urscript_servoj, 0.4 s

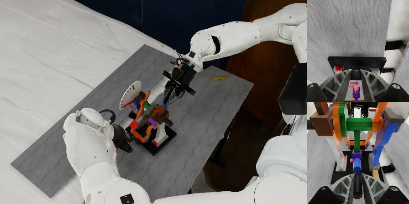R joints -8 -27 -10 -100 55 12 41, 420 -97 258, 13 76 -64, 99 -17 0, 14. L joints -3 -49 23 -75 134 -8 63, 456 102 222, -10 -53 -84, 99 -16 -1, 14. Camera 108 450 1038, 36 -52 -78, -82 -57 0
servoj([-0.1384, -0.4697, -0.1832, -1.7394, 0.9604, 0.2159, 0.7243]) # right
rq_move(211) # right
servoj([-0.0543, -0.8542, 0.3962, -1.3081, 2.3432, -0.1339, 1.0990]) # left
rq_move(211) # left

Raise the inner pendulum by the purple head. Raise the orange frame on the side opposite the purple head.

servoj([0.0095, -0.4585, -0.1603, -1.8033, 0.9260, 0.4412, 0.8039]) # right
rq_move(255) # right
servoj([-0.2629, -0.9005, 0.4618, -1.4120, 2.4731, -0.3814, 1.1836]) # left
rq_move(255) # left
